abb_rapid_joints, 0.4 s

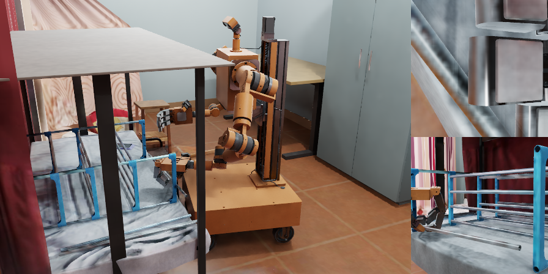R joints 54 -69 -85 -94 19 -27 90, 321 -323 216, -5 99 12, -59 -12 80, 114, tips -130 -31 146, -225 -161 109, -204 -194 105, -174 -219 94. L joints -110 -46 -5 99 84 -56 58, 428 270 33, -14 -3 -99, 89 42 -14, 0, tips -139 69 118, -121 91 111, -67 84 91, -45 108 83. Torso joints 358. Base. Camera 586 2128 964, -17 -92 -34, -98 18 0
T_ROB_R: MoveAbsJ [54.4,-68.9,-85.1,-93.8,19.0,-27.5,89.8], vmax, fine, tool0;
T_ROB_R: g_MoveTo 114.0;
T_ROB_R: Set_thumb [-130.4,-30.8,146.5];
T_ROB_R: Set_index [-225.5,-161.2,109.3];
T_ROB_R: Set_middle [-203.7,-194.2,105.2];
T_ROB_R: Set_ring [-174.5,-219.2,93.9];
T_ROB_L: MoveAbsJ [-109.8,-46.2,-5.3,99.1,83.8,-55.6,57.5], vmax, fine, tool0;
T_ROB_L: g_MoveTo 0.0;
T_ROB_L: Set_thumb [-139.0,69.0,117.8];
T_ROB_L: Set_index [-120.8,91.4,111.4];
T_ROB_L: Set_middle [-67.4,84.4,91.4];
T_ROB_L: Set_ring [-45.1,108.4,83.2];
Set_torso [358.1];
Set_base [0.0,0.0,0.0];

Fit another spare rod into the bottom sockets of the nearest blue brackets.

T_ROB_R: g_MoveTo 113.6;
T_ROB_R: Set_thumb [-131.2,-31.4,146.0];
T_ROB_R: Set_index [-224.9,-160.8,109.7];
T_ROB_R: Set_middle [-203.4,-194.0,105.3];
T_ROB_R: Set_ring [-174.0,-218.9,94.2];
T_ROB_L: MoveAbsJ [-109.9,-46.6,-5.2,97.6,83.9,-55.3,56.8], vmax, fine, tool0;
T_ROB_L: Set_thumb [-139.6,69.2,117.3];
T_ROB_L: Set_index [-121.4,92.1,111.7];
T_ROB_L: Set_middle [-67.2,84.2,90.7];
